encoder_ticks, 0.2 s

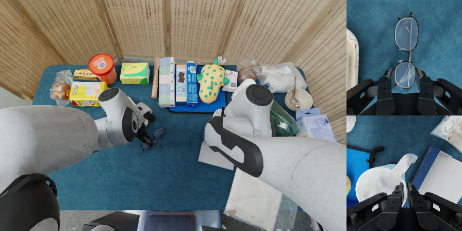R joints 6 13 3 -136 1 153 35, 517 -167 92, 6 3 -100, -95 -31 -7, 7. L joints 1 17 -8 -142 -28 146 8, 417 155 27, -20 -28 -94, -54 -77 34, 36. Camera 242 10 845, 36 5 -93, 15 -99 0
2118,2199,2077,500,2054,3790,2450,7,2061,2245,1956,437,1728,3706,2141,36

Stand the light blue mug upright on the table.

2123,2227,2073,525,2044,3787,2459,0,2061,2240,1956,432,1729,3707,2142,0
